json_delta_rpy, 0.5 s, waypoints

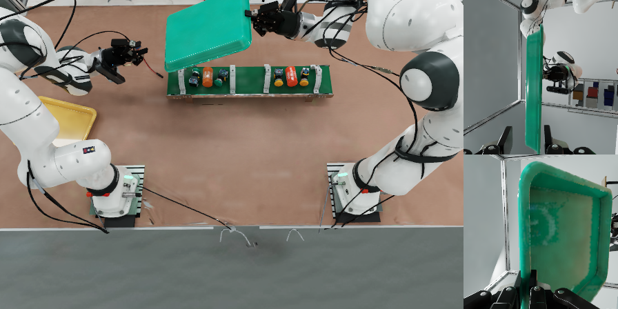R 472 -44 440, -1 96 28, 1 28 -96, 10. L 480 361 290, 0 -93 37, -1 -37 -93, 36. Camera -178 14 1068, 27 0 -96, -1 -100 -1

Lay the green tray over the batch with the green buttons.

{"right": {"position": {"x": -0.1, "y": -0.2, "z": 1.6}, "rotation": {"roll": 0.1, "pitch": -0.1, "yaw": 0.0}, "grip": 0.00}, "left": {"position": {"x": -16.3, "y": -85.8, "z": 18.8}, "rotation": {"roll": -0.4, "pitch": -1.2, "yaw": 1.6}, "grip": 0.41}}
